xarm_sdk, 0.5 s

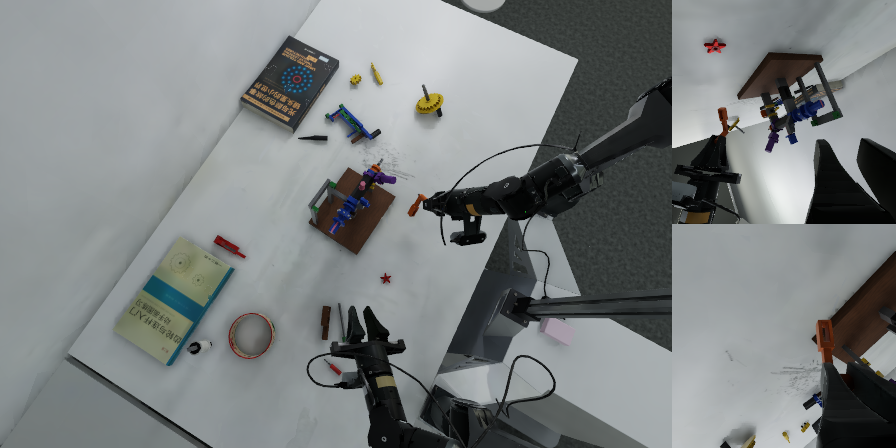R 253 -90 106, 52 2 -85, 67 61 42, 12. L 281 213 177, 58 -65 -49, 81 47 35, 26. Camera 321 237 876, 13 -22 -97, -87 -49 0
right.set_servo_cartesian([253.0, -90.5, 106.3, 153.6, 17.6, 123.9])
right.set_gripper_position(110)
left.set_servo_cartesian([281.2, 212.9, 177.1, 144.4, 53.2, 90.0])
left.set_gripper_position(238)

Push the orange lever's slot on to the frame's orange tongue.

right.set_servo_cartesian([290.3, -95.2, 116.6, 172.6, 42.0, 164.0])
right.set_gripper_position(0)
left.set_servo_cartesian([281.2, 214.0, 178.7, 142.8, 53.7, 89.7])
